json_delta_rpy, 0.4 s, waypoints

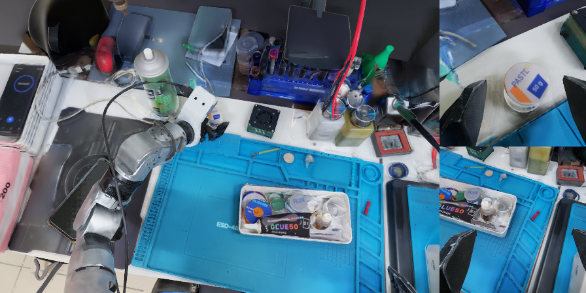R 162 -281 176, 75 30 -59, 37 -93 -1, 82. L 419 66 31, 71 -41 -57, -50 -87 1, 62. Camera 110 -2 620, 38 7 -92, 17 -98 0

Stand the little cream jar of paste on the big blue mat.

{"right": {"position": {"x": 0.0, "y": -0.1, "z": 0.0}}, "left": {"position": {"x": 4.2, "y": -0.9, "z": -5.5}, "rotation": {"roll": 0.4, "pitch": -0.2, "yaw": 0.0}, "grip": 0.29}}
